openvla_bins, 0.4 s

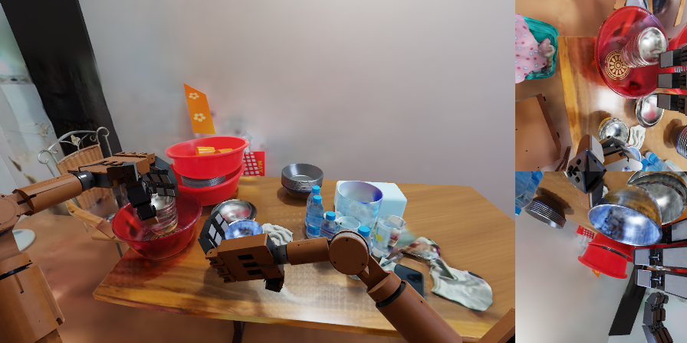R -17 189 725, 29 -43 86, 83 56 0, 78, tips -128 -41 142, -193 -140 123, -155 -159 129, -131 -186 116. L -286 106 651, 14 97 17, -47 -9 88, 115, tips -131 40 142, -207 171 112, -182 200 109, -154 226 98. Base. Camera 657, -2 -89 -45

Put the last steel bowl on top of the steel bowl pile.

89 125 139 140 140 145 173 128 128 128 128 128 128 128 128 128 128 128 128 128 128 128 128 128 128 242 128 128 128 128 128 128 128 128 128 128 128 128 128 128 128
